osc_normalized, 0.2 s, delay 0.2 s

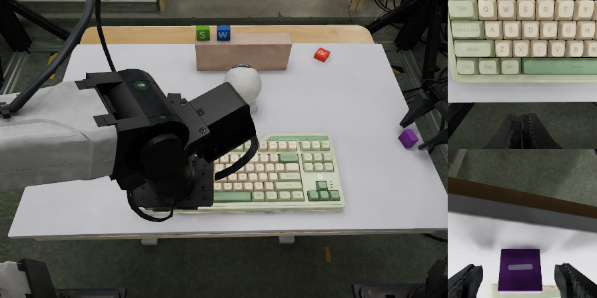R 322 -372 28, -13 51 -85, -97 -26 -1, 51. L 156 93 100, 20 0 -98, 0 -100 0, 0. Camera -47 36 550, 54 -2 -84, -2 -100 1

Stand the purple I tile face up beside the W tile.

[-0.002, 0.000, 0.000, 0.000, 0.000, 0.000, -0.24, 0.000, 0.000, 0.000, 0.000, 0.000, 0.000, 1.00]
